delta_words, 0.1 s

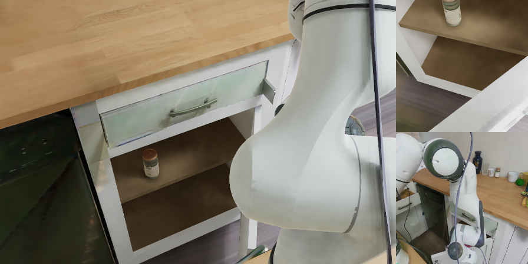R 180 884 643, -38 88 28, 69 7 72, 0. Camera 595, 0 73 68, 100 0 0

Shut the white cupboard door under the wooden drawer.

R left 13 down 3 away 3 cw 1
